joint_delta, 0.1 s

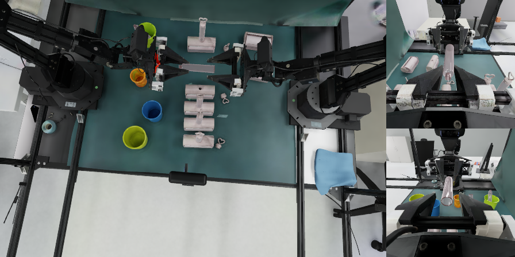R joints 0 -14 55 -3 -40 1, -1 -44 256, -3 100 0, 100 3 0, 45. L joints -2 -17 49 -8 -25 6, -2 33 257, 2 -99 -15, -100 -2 1, 19. Camera -315 -9 901, 20 1 -98, 8 -100 1

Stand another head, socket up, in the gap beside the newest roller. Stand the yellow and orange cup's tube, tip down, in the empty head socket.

R500500500500501500455 L500500500500500500481
